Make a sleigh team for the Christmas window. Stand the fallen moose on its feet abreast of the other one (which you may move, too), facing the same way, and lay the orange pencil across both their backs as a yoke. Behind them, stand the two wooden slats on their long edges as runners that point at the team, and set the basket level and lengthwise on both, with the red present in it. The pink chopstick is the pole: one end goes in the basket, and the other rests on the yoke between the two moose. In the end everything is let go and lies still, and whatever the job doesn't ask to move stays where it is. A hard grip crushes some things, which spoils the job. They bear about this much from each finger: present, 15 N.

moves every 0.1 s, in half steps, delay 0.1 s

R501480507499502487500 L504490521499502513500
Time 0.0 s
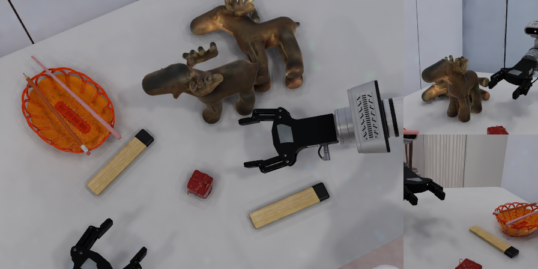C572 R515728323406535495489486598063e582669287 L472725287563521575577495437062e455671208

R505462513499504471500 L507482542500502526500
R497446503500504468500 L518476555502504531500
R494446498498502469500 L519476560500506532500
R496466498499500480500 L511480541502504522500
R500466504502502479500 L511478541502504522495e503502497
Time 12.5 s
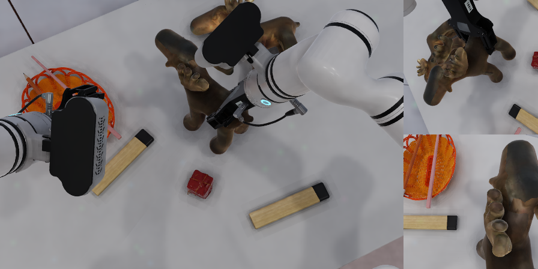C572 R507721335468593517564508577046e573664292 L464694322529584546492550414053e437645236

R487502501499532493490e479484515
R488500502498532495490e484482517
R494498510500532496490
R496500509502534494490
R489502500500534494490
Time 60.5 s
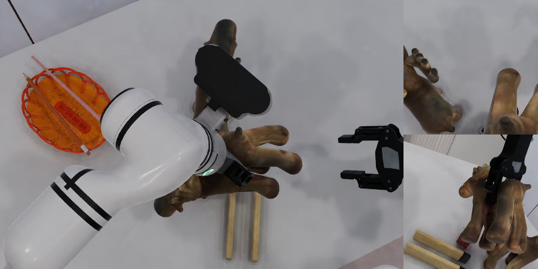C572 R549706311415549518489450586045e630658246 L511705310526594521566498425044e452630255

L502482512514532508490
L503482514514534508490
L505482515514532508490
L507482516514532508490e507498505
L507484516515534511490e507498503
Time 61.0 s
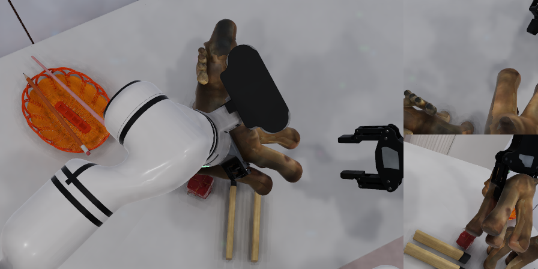C572 R549706311415549518489450586045e630658246 L511701313526593524542512410044e452627256

L507488514513532510490
L508486512513534510490
L507486514514534508490
L508488516514532508490
L508488518514532508490
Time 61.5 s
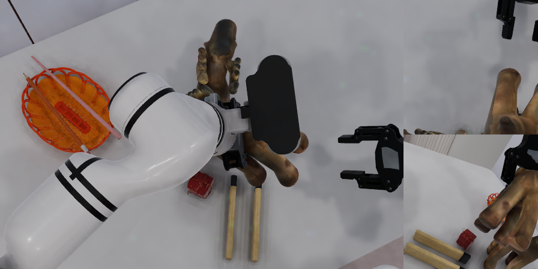C572 R549706311415549518489450586045e630658246 L513697317527592528507528404044e453626257

L509488519516532509490
L509490519516532509490
L512492518515532511490
L513494521513532510490
L516496519516534509490
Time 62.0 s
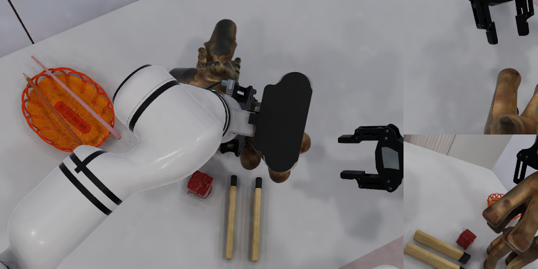C572 R549706311415549518489450586045e630658246 L516694322529590532474540412044e454624258

L517498518516532509490
L517502518516532509490
L518502520516532509490
L519506521516532509490
L522510520517532507490e514518502
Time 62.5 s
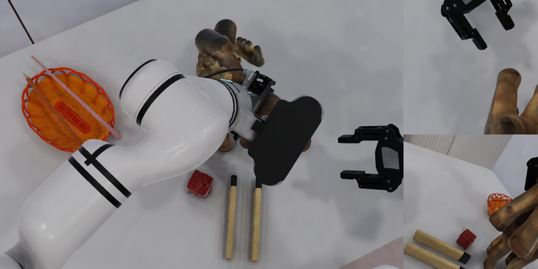C572 R549706311415549518489450586045e630658246 L520694327532587536446549431044e457625259

L523516518517532507490e515524500
L523520518517530507490
L525524519517530507490
L525530519517530507490
L526538515518530508490
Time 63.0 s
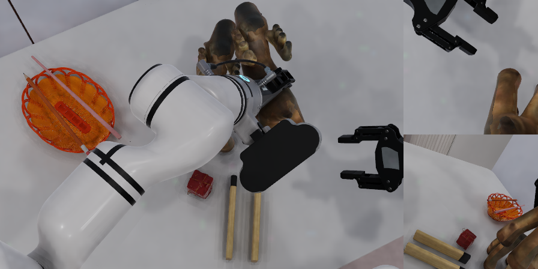C572 R549706311415549518489450586045e630658246 L525698332537584540427553457044e460629259

L529544514519530506490
L530556512519528506490
L530560510519526506490
L523540503511516505490
L517534501508510501490
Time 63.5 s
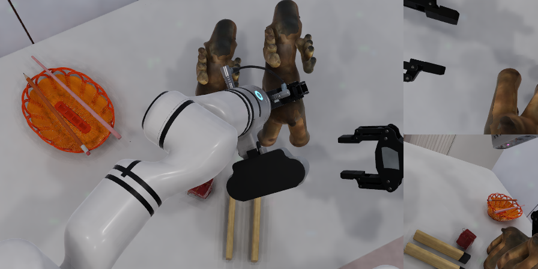C572 R549706311415549518489450586045e630658246 L532711336543579544416553487044e464638257

L516536502512514503490
L513542499507512503490
L515532500506510502490
L513524499506506500490
L513518499504506500490
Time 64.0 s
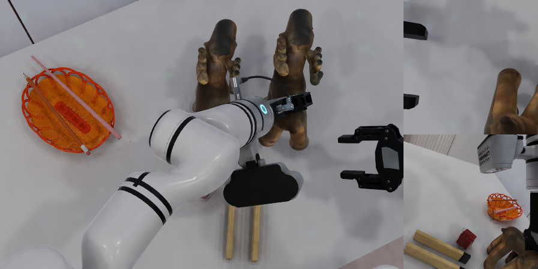C572 R549706311415549518489450586045e630658246 L535718337545577546414551499044e467642256

L507518499504506502490e507498503
L508514501504504502490e505496504
L505508504
L506510500504504502490
L510512497504506502490
